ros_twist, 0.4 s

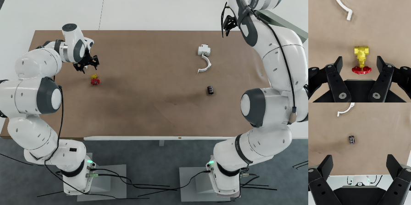R 522 -414 388, -4 -1 -100, -3 -100 1, 87. L 533 370 82, -1 -1 -100, 34 -94 1, 71. Camera -214 -21 1162, 44 0 -90, 0 -100 0

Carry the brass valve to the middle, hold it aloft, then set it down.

right_twist: {linear: {x: 0.000, y: 0.000, z: 0.000}, angular: {x: 0.00, y: 0.00, z: 0.00}}
right_gripper: {position: 0.088}
left_twist: {linear: {x: 0.000, y: 0.001, z: 0.000}, angular: {x: 0.00, y: 0.00, z: 0.00}}
left_gripper: {position: 0.070}
